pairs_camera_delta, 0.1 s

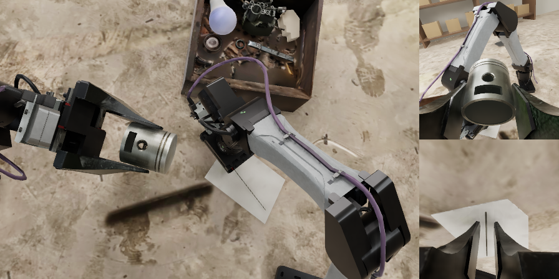R 47 52 884, -17 22 96, 78 -57 27, 18. L -87 10 534, 94 25 -24, -28 96 -8, 57. Camera 866, 17 -22 -96

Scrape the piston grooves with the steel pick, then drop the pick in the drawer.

R: position x=+0 y=+1 z=+2 rotation rx=+0.0 ry=+0.0 rz=+0.3 grip=-18 | L: grip=-41
